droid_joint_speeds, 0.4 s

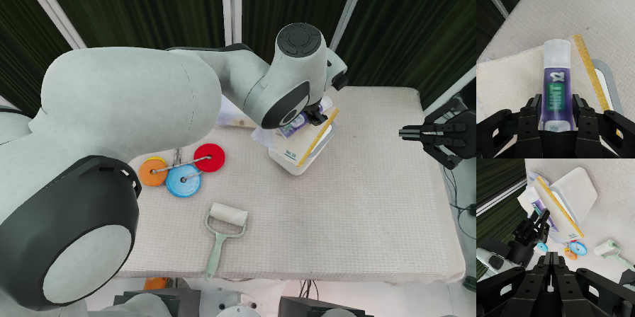R joints 27 -48 -50 -149 15 123 2, 400 -293 368, 32 68 -66, -83 -12 -54, 1. L joints 4 20 -39 -118 13 150 -35, 535 -134 200, 19 -25 -95, -79 -61 0, 35. Camera 113 18 871, 38 3 -92, 7 -100 0

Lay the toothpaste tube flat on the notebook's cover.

[0.00, 0.00, 0.00, 0.00, 0.00, 0.00, 0.00, 1.00, -0.01, 0.01, 0.01, 0.01, 0.00, 0.00, 0.00, 0.93]
